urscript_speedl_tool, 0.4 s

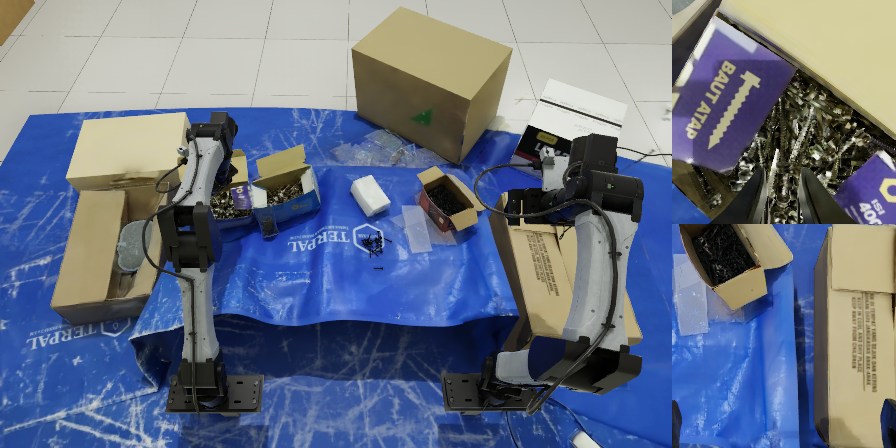R 389 684 468, 0 88 48, 100 1 -2, 98. L -337 876 673, -35 93 12, 57 11 81, 17. Camera 988, -1 84 54, 100 1 0

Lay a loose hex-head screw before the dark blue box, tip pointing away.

speedl(in_tool([0.000, 0.000, 0.000, 0.00, 0.00, 0.00]), a=5) # right
rq_move(0) # right
speedl(in_tool([-0.031, -0.005, 0.055, 0.05, -0.06, 0.05]), a=5) # left
rq_move(214) # left
